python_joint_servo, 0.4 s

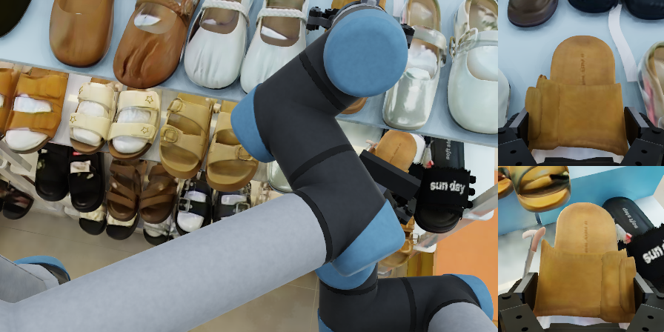R joints -166 -91 143 -182 -115 26, 434 -140 520, 67 -26 -69, -36 -93 1, 68. L joints -232 -85 98 -136 -58 -40, 587 -42 718, 70 -3 -71, -4 -100 1, 69. Camera 114 24 1300, 35 7 -93, 20 -98 0
right.servo_j([-2.898, -1.595, 2.492, -3.168, -2.006, 0.450])
right.gripper.move(0.068)
left.servo_j([-4.057, -1.486, 1.718, -2.376, -1.005, -0.702])
left.gripper.move(0.069)

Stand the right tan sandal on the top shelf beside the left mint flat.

right.gripper.move(0.029)
left.servo_j([-4.055, -1.482, 1.718, -2.380, -1.007, -0.699])
left.gripper.move(0.035)
